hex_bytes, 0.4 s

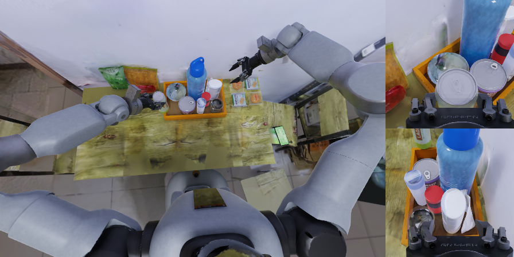R 201 723 471, -58 82 0, -1 0 100, 69. L -167 765 360, 40 77 50, 79 -1 -62, 63. Camera 957, 0 97 26, 100 -1 0

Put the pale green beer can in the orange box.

8008008008008008005218828B38A18377FB7C9A35
